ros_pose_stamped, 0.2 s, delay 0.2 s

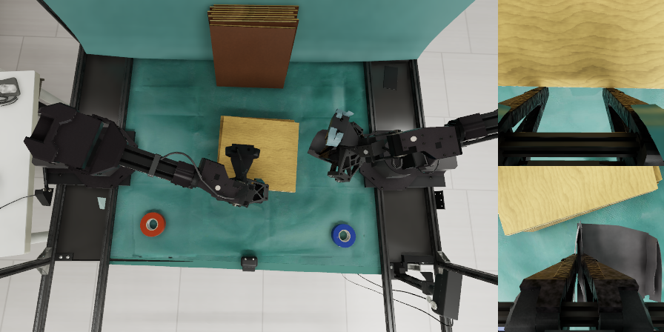R -16 -208 143, 8 46 -88, 93 -36 -10, 3. L -110 25 75, 10 -1 -99, -6 -100 0, 57. Camera -162 16 794, 17 -2 -98, 0 -100 2
right_pose: {position: {x: -0.0155, y: -0.2081, z: 0.1426}, orientation: {x: -0.807, y: -0.540, z: -0.166, w: 0.176}}
right_gripper: {position: 0.0031}
left_pose: {position: {x: -0.1098, y: 0.0247, z: 0.0748}, orientation: {x: 0.998, y: -0.032, z: 0.052, w: 0.003}}
left_gripper: {position: 0.0570}

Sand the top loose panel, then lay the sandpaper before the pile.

right_pose: {position: {x: -0.0155, y: -0.2081, z: 0.1425}, orientation: {x: -0.806, y: -0.540, z: -0.165, w: 0.175}}
right_gripper: {position: 0.0000}
left_pose: {position: {x: -0.1059, y: 0.0253, z: 0.0677}, orientation: {x: 0.998, y: -0.028, z: 0.055, w: -0.005}}
left_gripper: {position: 0.0579}
